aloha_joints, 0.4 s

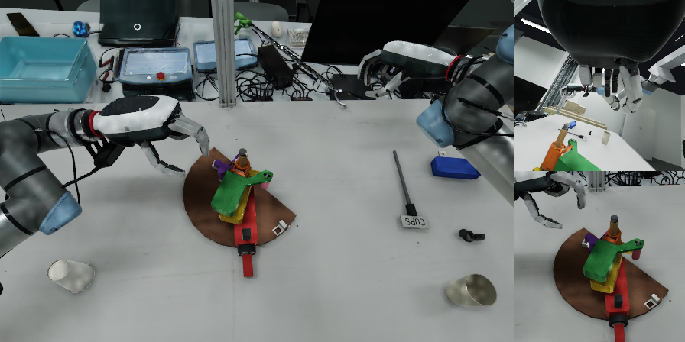R joints 73 -59 96 -213 -106 -75, 753 -386 321, -8 76 -64, 99 11 1, 50, tips -29 104 194, -30 168 195, -52 159 185, -19 106 114, -62 116 85. L joints -52 -119 -92 -42 116 66, 498 62 359, -82 -52 -24, -30 75 -60, 58, tips -66 -94 181, -64 -170 185, -84 -159 173, -37 -102 119, -79 -117 77. Camera 186 -29 844, 50 -7 -86, -6 -100 5
[-0.906, -2.082, -1.612, -0.736, 2.021, 1.144, 0.55, -0.066, -0.094, 0.181, -0.064, -0.170, 0.185, -0.084, -0.159, 0.173, -0.037, -0.102, 0.119, -0.079, -0.117, 0.077, 1.266, -1.023, 1.669, -3.720, -1.842, -1.302, 0.47, -0.029, 0.104, 0.194, -0.030, 0.168, 0.195, -0.052, 0.159, 0.185, -0.019, 0.106, 0.114, -0.062, 0.116, 0.085]

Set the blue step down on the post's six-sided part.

[-0.906, -2.082, -1.612, -0.736, 2.021, 1.144, 0.58, -0.066, -0.095, 0.181, -0.064, -0.170, 0.185, -0.084, -0.159, 0.173, -0.037, -0.102, 0.119, -0.079, -0.117, 0.077, 1.360, -1.203, 1.402, -3.400, -1.846, -1.352, 0.55, -0.029, 0.105, 0.194, -0.030, 0.168, 0.195, -0.052, 0.159, 0.185, -0.018, 0.106, 0.114, -0.062, 0.116, 0.085]
